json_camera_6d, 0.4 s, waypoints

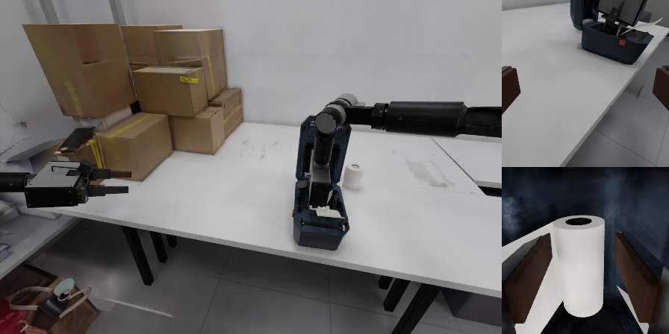R 194 118 730, 7 76 65, 19 -65 74, 35. L -311 36 587, 92 2 39, 35 40 -85, 74. Base. Camera 534, 0 -85 -52
{"right": {"position": [0.194, 0.118, 0.730], "rotation": [-0.980, -0.069, 0.187, 0.186, -0.652, 0.735], "gripper": 0.035}, "left": {"position": [-0.311, 0.036, 0.587], "rotation": [0.169, -0.916, -0.364, 0.347, 0.401, -0.848], "gripper": 0.074}, "base": [0.000, 0.000, 0.000]}

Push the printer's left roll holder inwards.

{"right": {"position": [0.194, 0.108, 0.724], "rotation": [-0.980, -0.070, 0.188, 0.187, -0.652, 0.735], "gripper": 0.035}, "left": {"position": [-0.311, 0.036, 0.587], "rotation": [0.168, -0.916, -0.363, 0.347, 0.400, -0.848], "gripper": 0.074}, "base": [0.000, 0.000, 0.000]}
